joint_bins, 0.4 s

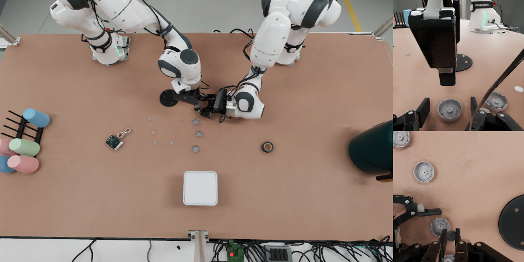R joints 40 30 17 -115 -14 144 85, 321 -12 54, 0 0 -100, -30 -95 0, 16. L joints -46 43 7 -120 -106 110 161, 326 14 17, -29 -89 -35, -95 31 0, 63. Camera 855 22 1061, -33 -1 -94, -1 100 -1

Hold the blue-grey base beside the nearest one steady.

128 128 128 128 128 128 128 1 120 129 135 128 124 124 127 180
